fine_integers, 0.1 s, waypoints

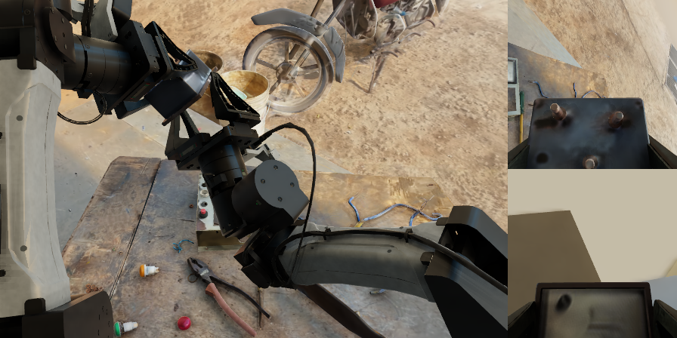R 367 118 426, 82 28 49, 16 72 -68, 77. L 363 150 460, 61 -61 -51, -15 -72 68, 63. Camera -117 72 737, 73 -5 -68, -6 -100 0
36704,11751,42632,-6132,8737,-5135,7690,36316,14993,45973,22237,1420,8413,6314

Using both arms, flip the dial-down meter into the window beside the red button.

36537,11455,42281,-7476,8512,-5025,3616,36164,15117,45430,21364,2696,8172,2244
